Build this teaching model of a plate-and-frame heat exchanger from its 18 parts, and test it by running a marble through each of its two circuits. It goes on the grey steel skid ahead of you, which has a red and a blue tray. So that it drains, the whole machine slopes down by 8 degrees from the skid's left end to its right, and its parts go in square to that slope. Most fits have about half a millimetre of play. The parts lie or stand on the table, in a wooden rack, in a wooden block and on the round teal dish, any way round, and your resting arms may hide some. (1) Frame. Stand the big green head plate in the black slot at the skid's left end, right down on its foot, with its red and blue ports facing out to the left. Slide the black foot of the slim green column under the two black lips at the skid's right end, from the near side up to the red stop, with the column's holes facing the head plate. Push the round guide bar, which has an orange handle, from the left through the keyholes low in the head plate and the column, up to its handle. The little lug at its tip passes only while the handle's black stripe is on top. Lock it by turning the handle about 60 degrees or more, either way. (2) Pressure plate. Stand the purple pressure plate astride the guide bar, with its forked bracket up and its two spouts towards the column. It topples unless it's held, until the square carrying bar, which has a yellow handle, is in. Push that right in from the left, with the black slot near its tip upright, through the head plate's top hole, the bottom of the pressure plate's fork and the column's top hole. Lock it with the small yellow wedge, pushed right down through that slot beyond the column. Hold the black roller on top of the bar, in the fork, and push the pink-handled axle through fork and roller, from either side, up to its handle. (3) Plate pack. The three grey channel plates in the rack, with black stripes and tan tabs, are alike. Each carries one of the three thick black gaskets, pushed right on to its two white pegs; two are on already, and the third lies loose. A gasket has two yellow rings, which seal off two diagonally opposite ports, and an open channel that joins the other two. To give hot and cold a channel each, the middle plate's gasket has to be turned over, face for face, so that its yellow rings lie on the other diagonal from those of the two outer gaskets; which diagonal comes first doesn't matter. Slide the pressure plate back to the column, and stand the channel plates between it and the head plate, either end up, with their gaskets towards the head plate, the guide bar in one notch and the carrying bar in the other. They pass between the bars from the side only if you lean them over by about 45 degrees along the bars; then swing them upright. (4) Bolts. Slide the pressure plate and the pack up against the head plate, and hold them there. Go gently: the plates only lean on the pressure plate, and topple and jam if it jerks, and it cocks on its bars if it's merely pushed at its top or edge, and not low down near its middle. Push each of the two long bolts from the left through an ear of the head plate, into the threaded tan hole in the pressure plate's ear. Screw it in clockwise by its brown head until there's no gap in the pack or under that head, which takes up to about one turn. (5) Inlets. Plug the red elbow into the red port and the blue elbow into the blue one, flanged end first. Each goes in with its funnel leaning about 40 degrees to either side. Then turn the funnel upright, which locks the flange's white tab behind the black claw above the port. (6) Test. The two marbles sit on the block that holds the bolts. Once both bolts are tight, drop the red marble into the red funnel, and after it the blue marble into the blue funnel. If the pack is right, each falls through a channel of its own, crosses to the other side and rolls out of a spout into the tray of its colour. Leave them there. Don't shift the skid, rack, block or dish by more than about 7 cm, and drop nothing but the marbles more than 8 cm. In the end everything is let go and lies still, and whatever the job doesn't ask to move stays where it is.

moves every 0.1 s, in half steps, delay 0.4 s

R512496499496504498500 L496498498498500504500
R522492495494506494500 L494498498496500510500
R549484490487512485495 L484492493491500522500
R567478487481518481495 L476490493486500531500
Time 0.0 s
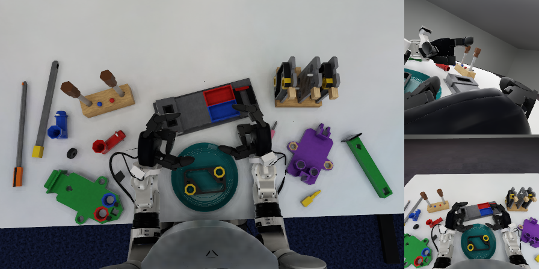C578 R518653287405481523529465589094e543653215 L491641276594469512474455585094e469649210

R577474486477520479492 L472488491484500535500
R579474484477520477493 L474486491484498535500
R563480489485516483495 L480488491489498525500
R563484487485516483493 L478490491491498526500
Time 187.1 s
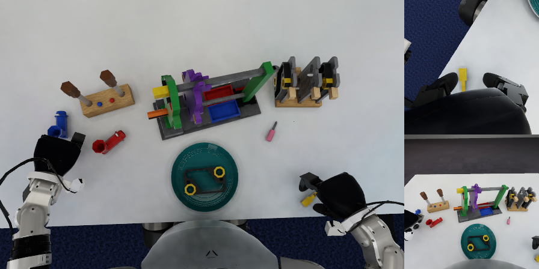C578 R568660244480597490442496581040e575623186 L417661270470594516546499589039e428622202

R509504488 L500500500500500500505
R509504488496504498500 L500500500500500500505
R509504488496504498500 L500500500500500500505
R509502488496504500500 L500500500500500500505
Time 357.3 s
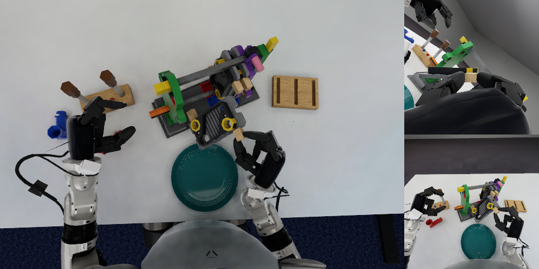C578 R523633277428485567557431545018e551651203 L461627284583530547481436574045e441639209

R493504514
R493504516498500504490
R493502518
R495504512
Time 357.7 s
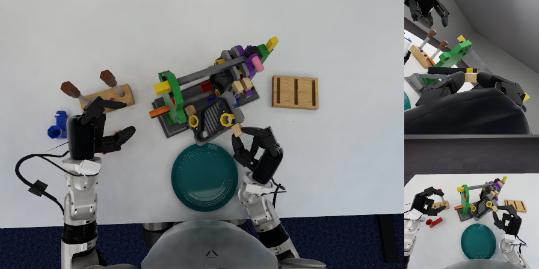C578 R522633279428484568559433546018e549651205 L461627284583530547481436574045e441639209

R495504512
R495502516498500504490
R493500518
R493502516
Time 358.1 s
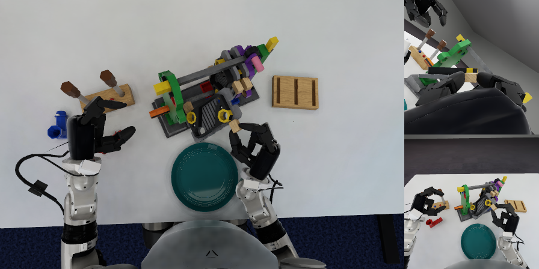C578 R521633281429483568559434546018e548652207 L461627284583530547481436574045e441639209

R493502516
R495502516
R495502518
R493502518
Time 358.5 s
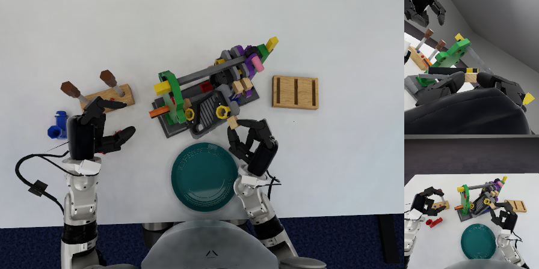C578 R519633283429483568560435547018e547652210 L461627284583530547481436574045e441639209

R493500516
R495502516
R493502518
R493500516
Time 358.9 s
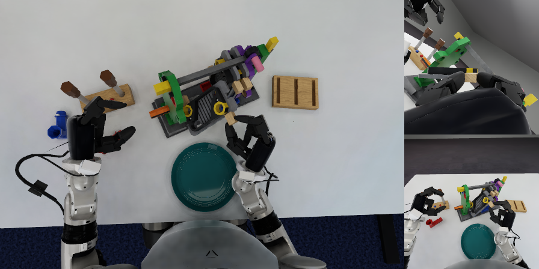C578 R518633285429483568560435547018e546652212 L461627284583530547481436574045e441639209

R493500516
R495500518
R495500518
R495500518
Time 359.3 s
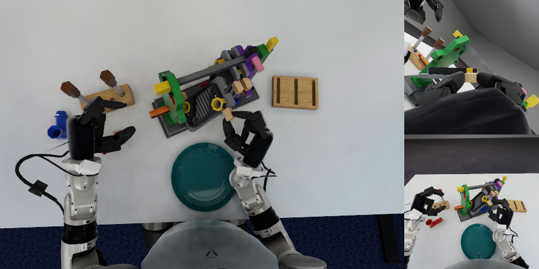C578 R517634288429483568560435547018e545653215 L461627284583530547481436574045e441639209

R495500518
R495498518
R495498518
R495498518
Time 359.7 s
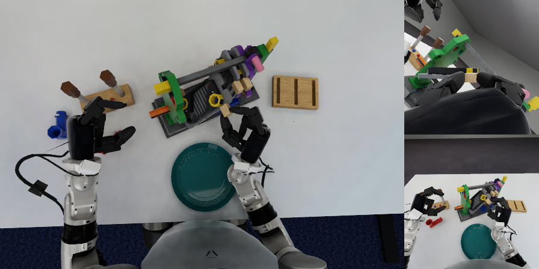C578 R516634290428483568560435547018e544652217 L461627284583530547481436574045e441639209

R497500518
R497500518
R495498518
R495496516
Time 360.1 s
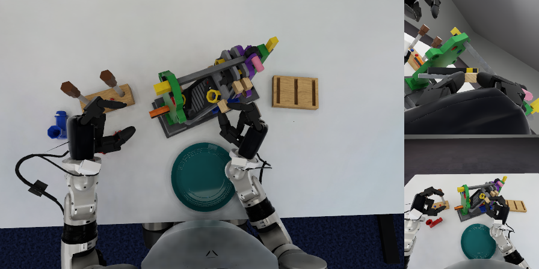C578 R514634293428483568560435547018e543652220 L461627284583530547481436574045e441639209

R495496516
R495496518
R497496516
R497496514
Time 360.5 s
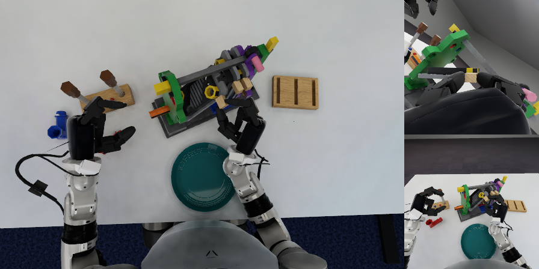C578 R513634295428484568560435548018e542652222 L461627284583530547481436574045e441639209

R499494512
R500494508
R500494506
R500494504
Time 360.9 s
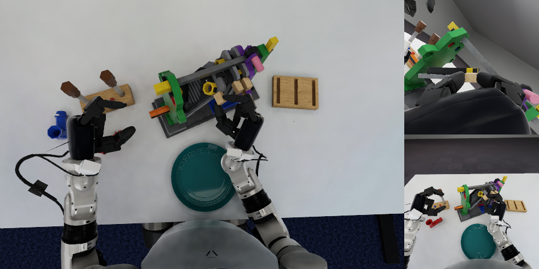C578 R512634297428484568560435548018e542652224 L461627284583530547481436574045e441639209

R500494504
R500492504
R502494504
hold
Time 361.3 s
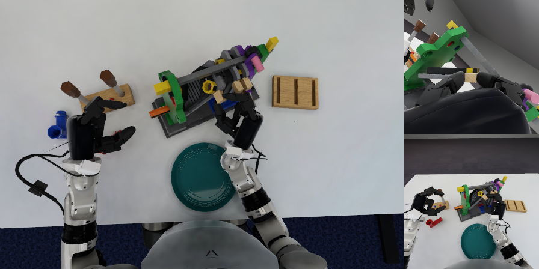C578 R512634298429484568560435548018e541651225 L461627284583530547481436574045e441639209

hold
hold
hold
R500500500
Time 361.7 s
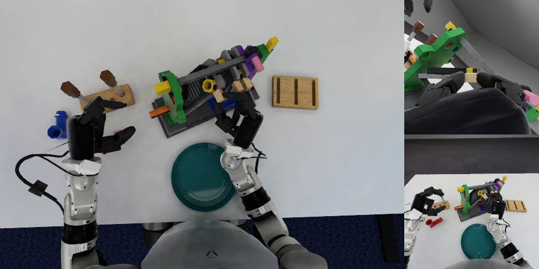C578 R512634298429483568560436547018e541651225 L461627284583530547481436574045e441639209

R500502500
R502500502504500494490
R504500502507500488490
R506498502509500480490
R506496500511500475490
R504492502513500473490
R502492502513498471490
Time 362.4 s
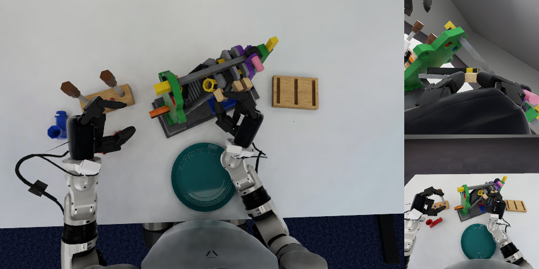C578 R513634299428483568559434546018e542651226 L461627284583530547481436574045e441639209

R502494502514498469490
R504498500514500467490
R504498500514500469490
R504498500514500469490
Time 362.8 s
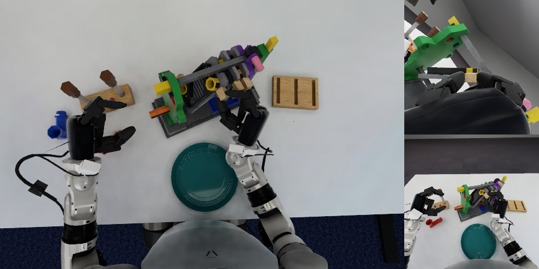C578 R514633299427488567551425542018e545650227 L461627284583530547481436574045e441639209

R504498502514500469490
R504500502514500469490
R506500502514500469490
R508500504514502469490
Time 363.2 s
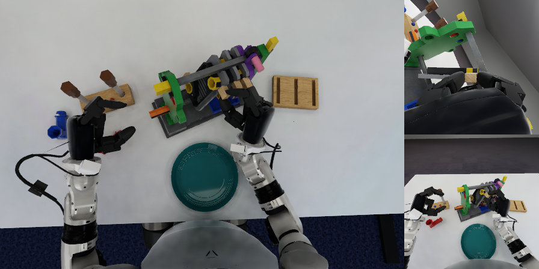C578 R515632300425496566536414536018e549649229 L461627284583530547481436574045e441639209

R508500504513502471490
R510500504513502473490
R508500502511502481490
R508500502507502484490
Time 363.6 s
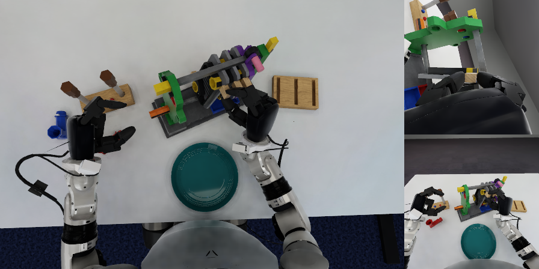C578 R515631300425504566520406528018e553648231 L461627284583530547481436574045e441639209

R506500502504502492490
R506498502502502494490
R506498502
R506498502
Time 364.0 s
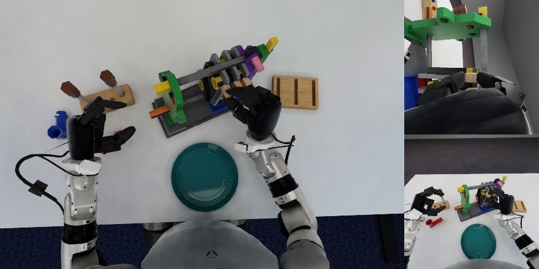C578 R516632300426510566506403522018e556646232 L461627284583530547481436574045e441639209

R506498502
R504500502
R504500502
R504500502
hold
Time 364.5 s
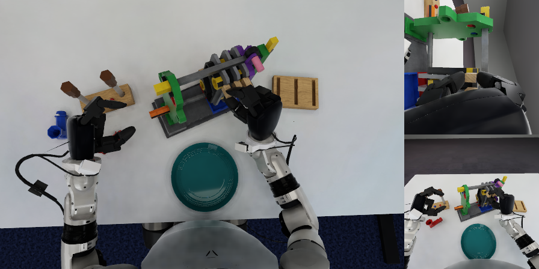C578 R516632300426511566504402521018e556646232 L461627284583530547481436574045e441639209

hold
hold
hold
R500500500500500500520
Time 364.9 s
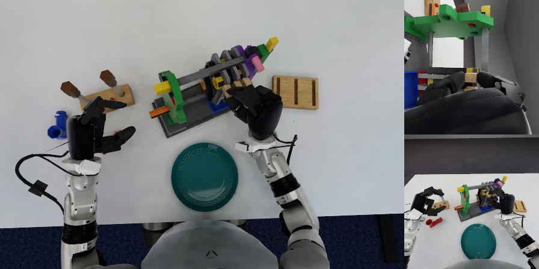C578 R516632300427512567503402521018e556646232 L461627284583530547481436574045e441639209

R500500500500500500520
R500500500500500500513
R500500500500500500510
R500500500500500500508
R500500500500500500507
R500500500500500500506
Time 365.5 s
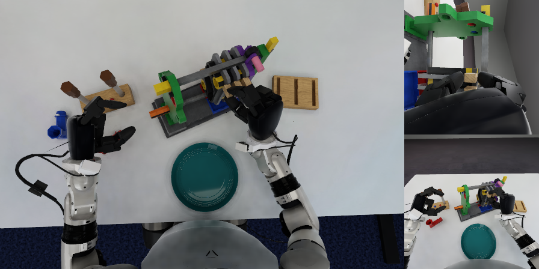C578 R517632300427512567503402521023e556646232 L461627284583530547481436574045e440639209

R500500500500500500505
R500500500500500500505
R500500500500500500505
R500500500500500500505
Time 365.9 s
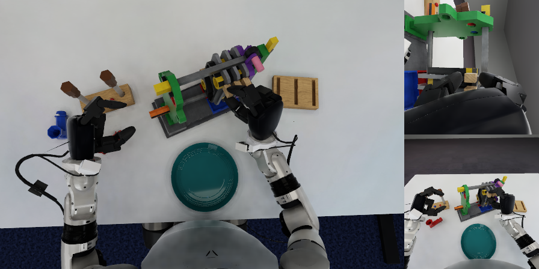C578 R517632300427512567503402521027e557646232 L461627284583530547481436574045e440638209

R500500500500500500505
R506498494500500500505 L498500502500500506500
R513498489500500500505 L496500502499502512500
R527496477500500500505 L492502506497506524500
R538496468500498500505 L486504507494508534500
R555486471492498498506 L481502511496508540500
R567478479486496497506 L477500511496510542500
R547478490490498502506 L484498509499506528500
R548486504482498503510 L481498511497506526500
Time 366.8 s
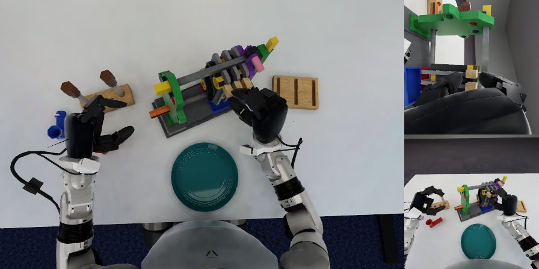C578 R520632298428513568501402521027e559645230 L461627285581538545489435575045e438637210

R559494517472498501510 L479496513497508530500
R559496517474500501509 L481496513499506528500
R545522526474500503512 L481496515499508528500
R534546536470500503511 L477494519498510532500
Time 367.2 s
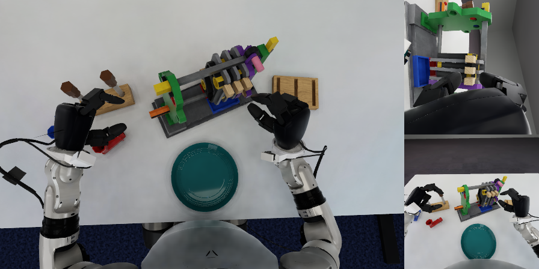C578 R530629295427521565498404528029e567642225 L458626287573557539509437577045e433631214

R529546531474500503509 L479494517499508528500
R513558525476498499511 L479496517497506526500
R501570524476498495510 L479494519499506528500
R495574526474498493508 L479492521499506528500
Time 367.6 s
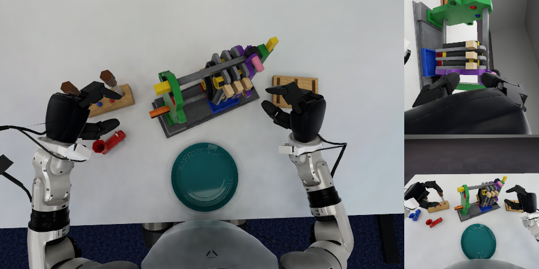C578 R538630299427530561496409541035e570639225 L455625289564568535523439576045e431627217

R491580522473496487508 L479494525498506532500
R491582520471496481507 L477492529498506538500
R493560512479496485506 L479496521499504528500
R496552508479496483506 L481502521497502530500
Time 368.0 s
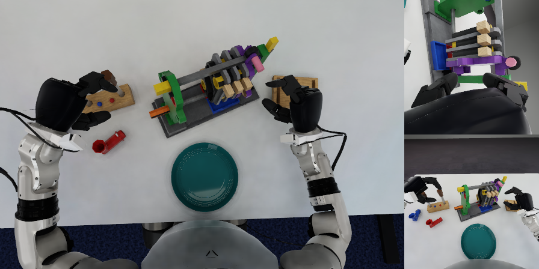C578 R539640304427540556495416554040e569639230 L453623292553579531537445575045e429622222

R496550508477496479506 L481500525498500536500
R494552510475496477505 L482498531498500544500
R496552510477498477505 L482506531496498546500
R500542508481498483505 L487510529494496546500
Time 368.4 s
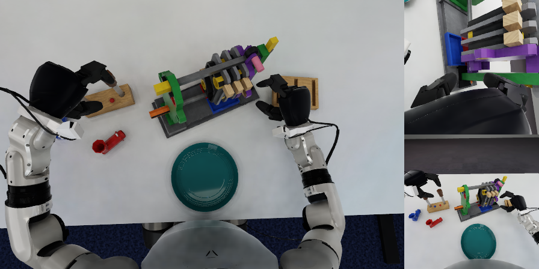C578 R538652308430554547486425565042e566638235 L450622296539588529551454573045e429617228

R500532504487500487505 L491514528492494546500
R502518500492500494505 L495516526492494546500
R500508500496500496505 L497518526492492546500
R502504502498500498505 L497518524492490544500
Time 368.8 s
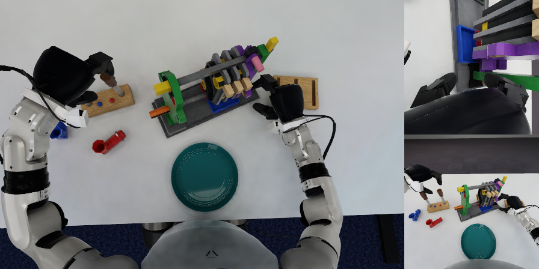C578 R536659309437568538475436573043e565637238 L449621302515595527562469572045e430613234

R502502502498500500505 L499516520494490538500
R502500502498500500505 L497510516497490528500
R500500500500500502505 L499506514497492524500
R500500500500500502505 L501502514497494522500
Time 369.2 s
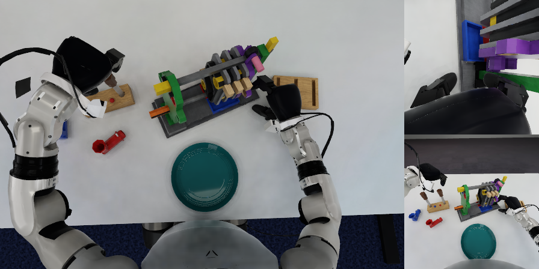C578 R536662309440573534471441575043e564637239 L450625306484596522567495574045e433610240

R500500500500500502505 L501504514497494522500
R500498502500500500505 L497504512497492518500
R500498502500500500505 L500502510499494516500
R500498500500500500505 L500498510499494516500
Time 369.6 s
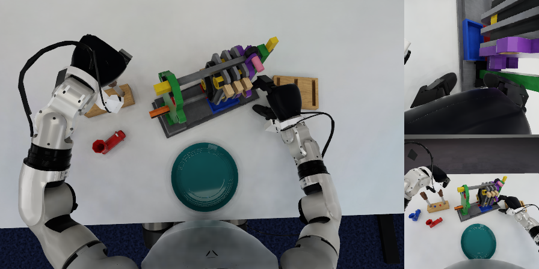C578 R536663309440573534471441576043e564637239 L450628308469593518565507576045e436610243

R500500500500502500505 L500494510502496510500
R500500500500502500505 L498492508502496504500
R500502500500500500505 L496490506
R500502498500500502505 L498490506
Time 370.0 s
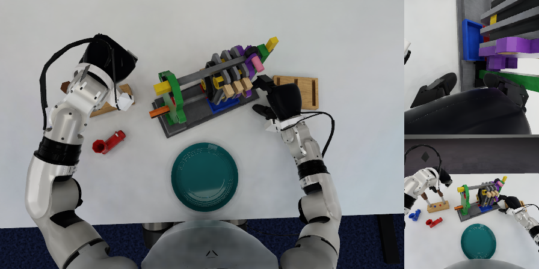C578 R536662310440573534471441576043e564637239 L451630309458590514562517577045e438610245

R500502498500500502505 L500488506
L500488506
L498492504
L498494502
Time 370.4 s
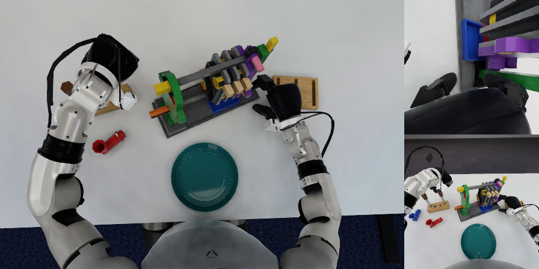C578 R536662310441573534471441576043e564637239 L451630309455588513561520577045e439610246

L500496502
L500496502
hold
hold
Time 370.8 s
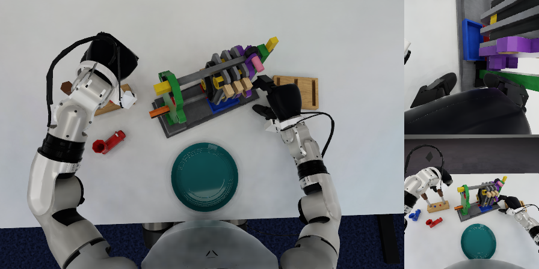C578 R536663310440573534471441576043e564637239 L451630310455588513560519578045e439610247

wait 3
R498500500
R496500498
R496500498
R496498498
R496498498
R492498498
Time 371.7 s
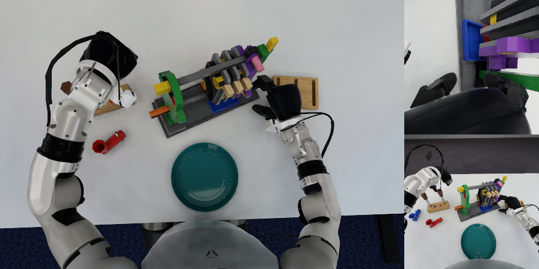C578 R536663309440572534472441576043e564637239 L451629310455588514560518578045e439609247

R492500498
R490500496
R488500495
R486500493
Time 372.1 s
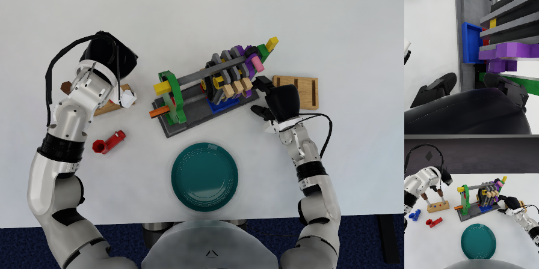C578 R535662309440572534472440575043e564638238 L451629310455588514560518578045e439609247

R484500493
R482498493
R482498493
R482498493
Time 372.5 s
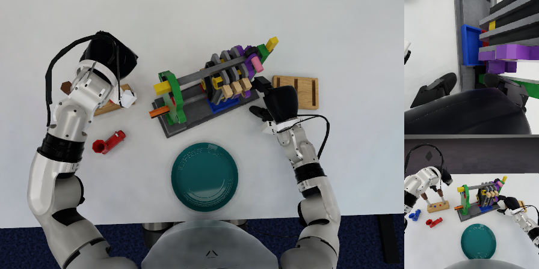C578 R534662308440572535473441576043e564638237 L451629310455588514560518578045e439609247

R482498493
R482500493
R482500491
R482500491
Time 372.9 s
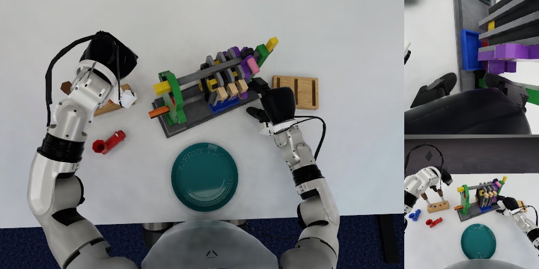C578 R532662308439572535474441576044e564639236 L451629310455588514560518578045e439609247

R480500491
R480500491
R480502491
R480502491
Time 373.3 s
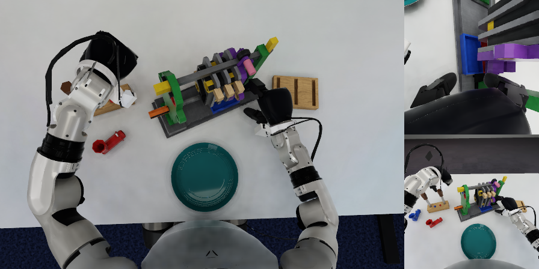C578 R530661307439571535474441576044e564640235 L451629310455588514560518578045e439609247

R480502491498496496500
R480500491498496496500
R481502489
R481502489
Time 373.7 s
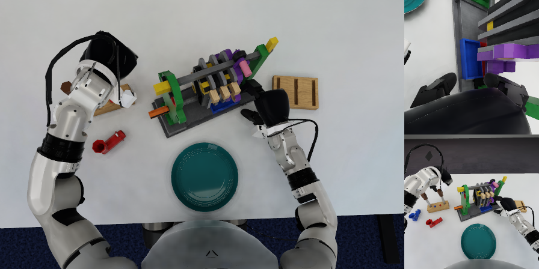C578 R528661306439571535474440576044e563641235 L451629310455588514560518578045e439609247

R481502489
R480500491
R480502491
R480502491
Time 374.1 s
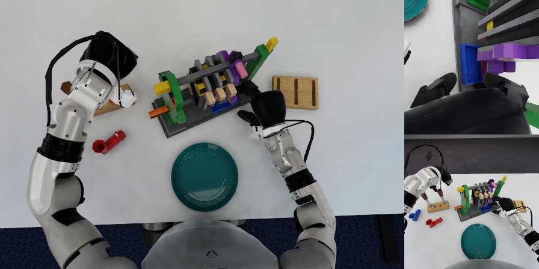C578 R525660305439572535474441576044e563641234 L451629310455588514560518578045e439609247

R481502489
R481500489
R481500489
R479500489
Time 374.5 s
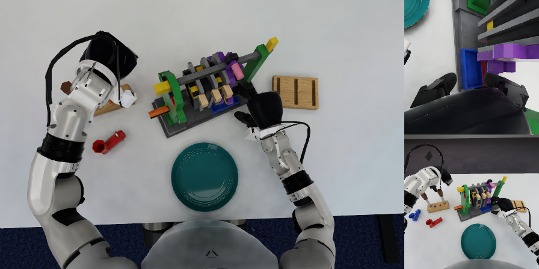C578 R523660304439572534474441576044e562642234 L451629310455588514560518578045e439609247

R479502489
R479502489
R481502489
R481502489
